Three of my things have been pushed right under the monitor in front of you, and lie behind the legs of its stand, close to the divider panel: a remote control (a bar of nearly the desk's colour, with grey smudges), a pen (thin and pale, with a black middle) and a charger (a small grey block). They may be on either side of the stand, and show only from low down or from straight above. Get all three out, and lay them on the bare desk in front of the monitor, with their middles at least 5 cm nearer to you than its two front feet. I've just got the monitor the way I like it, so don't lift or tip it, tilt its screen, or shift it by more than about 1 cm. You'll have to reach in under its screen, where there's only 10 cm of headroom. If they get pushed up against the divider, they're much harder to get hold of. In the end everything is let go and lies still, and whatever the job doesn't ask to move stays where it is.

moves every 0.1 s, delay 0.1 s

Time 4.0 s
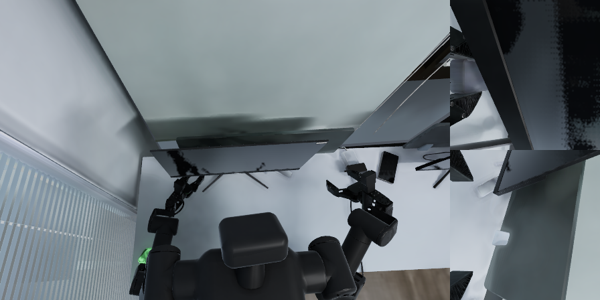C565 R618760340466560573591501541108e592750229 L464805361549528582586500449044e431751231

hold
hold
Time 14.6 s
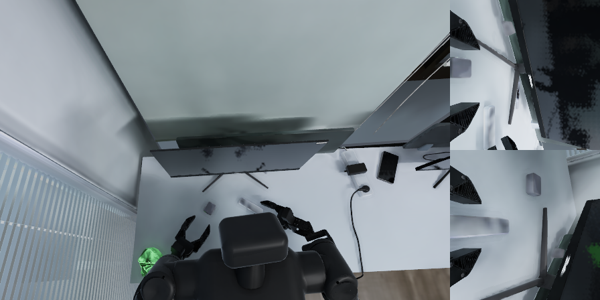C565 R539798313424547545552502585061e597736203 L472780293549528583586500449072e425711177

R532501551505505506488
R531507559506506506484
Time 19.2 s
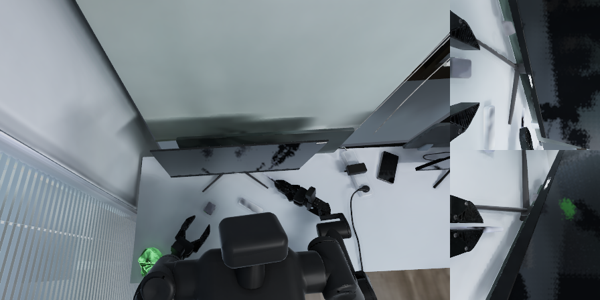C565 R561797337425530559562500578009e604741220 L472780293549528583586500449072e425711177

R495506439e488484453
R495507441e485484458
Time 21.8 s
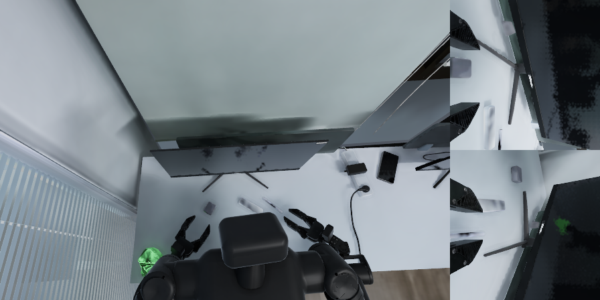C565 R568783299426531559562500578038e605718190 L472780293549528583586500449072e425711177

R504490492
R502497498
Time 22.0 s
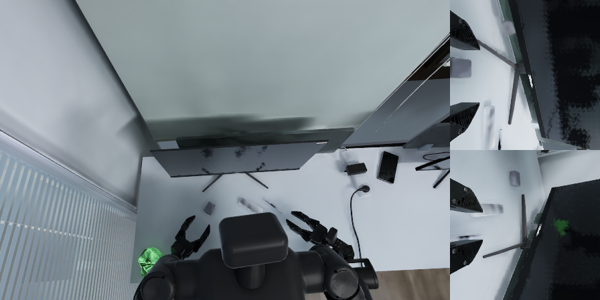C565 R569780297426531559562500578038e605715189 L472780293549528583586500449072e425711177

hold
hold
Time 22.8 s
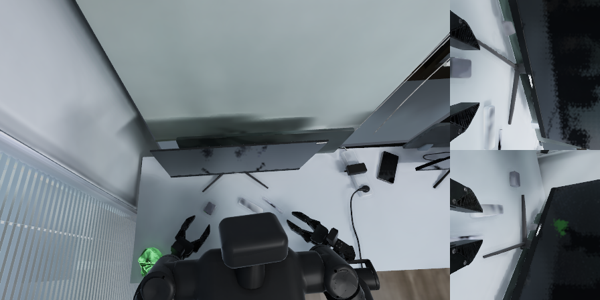C565 R569780297426531559562500578038e605715188 L472780293549528583586500449072e425711177

hold
hold
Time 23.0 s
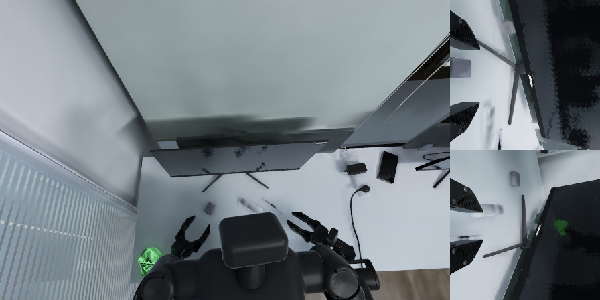C565 R569780298426531559562500578038e605715188 L472780293549528583586500449072e425711177

hold
hold
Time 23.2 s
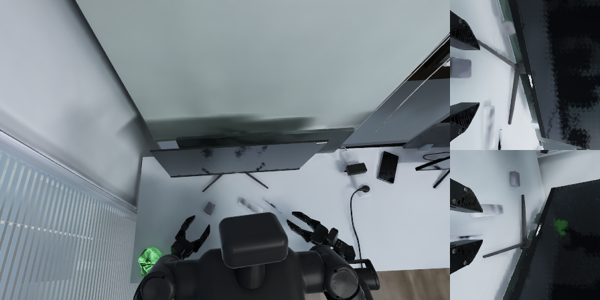C565 R569780298426531559562500578038e605715188 L472780293549528583586500449072e425711177

done
